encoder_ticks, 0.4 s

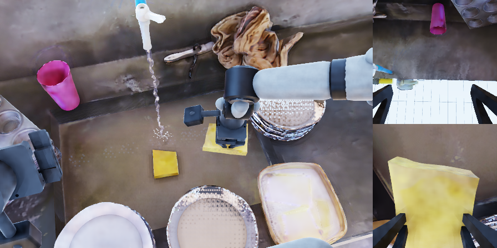R joints -73 40 -87 -104 46 62 -24, 372 -122 180, -1 0 -100, 95 -31 -1, 54. L joints 44 73 122 -139 18 -68 -82, 275 258 495, 79 0 -62, -3 100 -3, 89. Camera 22 70 906, 49 -12 -86, -24 -97 0
1215,2499,1055,863,2571,2752,1780,54,2545,2877,3440,472,2252,1279,1120,89

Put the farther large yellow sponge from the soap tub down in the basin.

1252,2440,1074,919,2570,2760,1797,48,2545,2877,3440,472,2252,1279,1120,90
